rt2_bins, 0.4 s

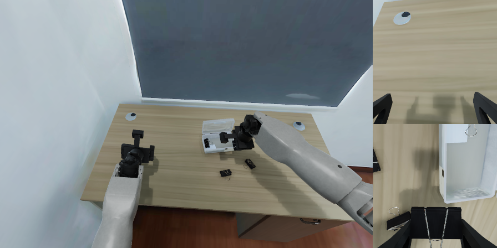R 631 -180 113, 19 6 -98, 98 8 20, 49. L 607 272 125, 80 6 -60, -2 -99 -13, 89. Base. Camera 158 62 841, 63 0 -77, 0 -100 0

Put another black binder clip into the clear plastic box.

0 147 158 130 129 118 131 145 128 128 128 128 128 128 2 128 128 128
